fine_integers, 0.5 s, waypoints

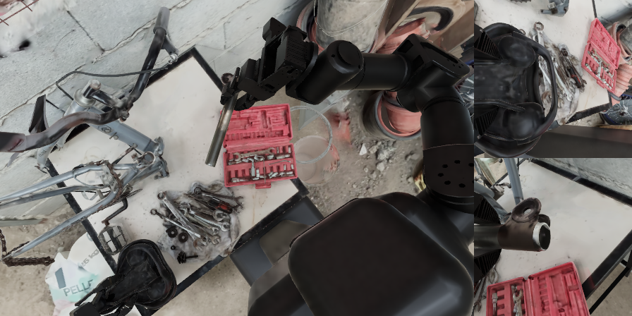R 437 -79 266, 23 48 -85, -70 -52 -48, 27. L 229 433 133, 8 -77 -63, -98 5 -18, 54. Camera 219 67 965, 13 -10 -99, -60 -80 0
43747,-7934,26588,-23427,10842,-77,2708,22903,43307,13270,16202,-18486,9499,5414

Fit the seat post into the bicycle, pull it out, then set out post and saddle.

43749,-7954,26611,-23429,10843,-83,0,22527,43313,10386,16147,-18498,9300,1360
